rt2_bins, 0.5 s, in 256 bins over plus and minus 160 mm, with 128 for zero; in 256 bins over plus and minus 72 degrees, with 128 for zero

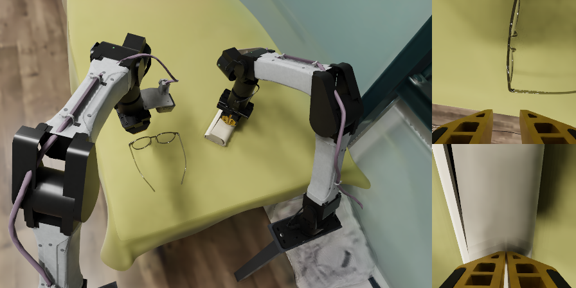R 371 -218 46, 1 4 -100, -73 -68 -4, 0. L 362 74 145, 14 -15 -98, -99 -9 -13, 20. Camera -106 176 780, 45 -36 -82, -37 -91 19

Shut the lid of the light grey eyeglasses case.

0 128 128 128 128 128 128 255 128 128 129 128 128 128 201
